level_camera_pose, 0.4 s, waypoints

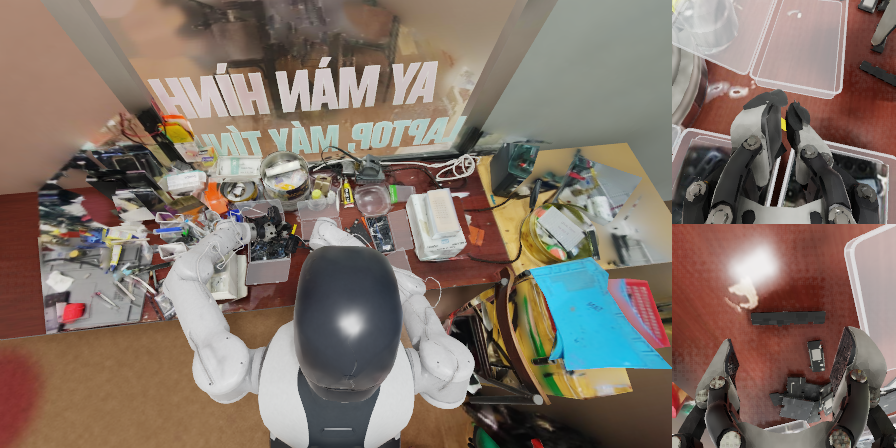R -72 1192 402, -17 98 5, 23 -1 97, 84. L -186 1177 505, 84 46 29, 33 0 -94, 0. Camera 1237, 1 91 41, 100 -1 0
R482798351483598505523499597084 L454794376584546529533500406000

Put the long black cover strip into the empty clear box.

R482808351483599504523500597084 L453794376584547529533500406000
